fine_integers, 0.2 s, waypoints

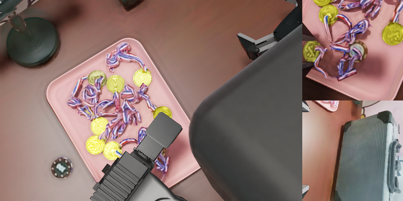R 260 -224 148, 80 15 -58, 17 -99 -1, 107. L 159 132 32, -1 1 -100, -96 -29 0, 35. Camera 132 101 946, 14 -11 -98, -60 -80 0
26037,-22399,14812,-27019,-2195,-14005,10660,15875,13154,3159,-25198,18745,116,3503

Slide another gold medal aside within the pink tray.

26037,-22400,14811,-27019,-2195,-14005,10660,16013,13268,3266,-25195,18708,47,2592
